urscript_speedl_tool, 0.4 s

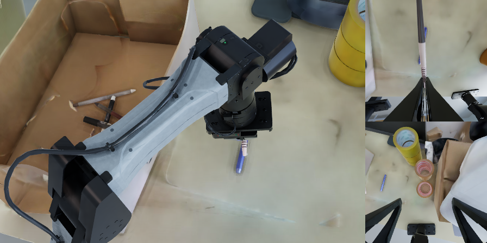R 365 545 255, 2 87 50, 100 1 -5, 98. L 27 718 303, 10 100 -2, 99 -10 -3, 7. Camera 855, -10 90 42, 99 11 0

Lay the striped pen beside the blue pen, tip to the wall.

speedl(in_tool([0.000, 0.000, 0.000, 0.00, 0.00, 0.00]), a=5) # right
rq_move(0) # right
speedl(in_tool([0.001, 0.001, 0.124, 0.11, -0.20, 0.37]), a=5) # left
rq_move(255) # left
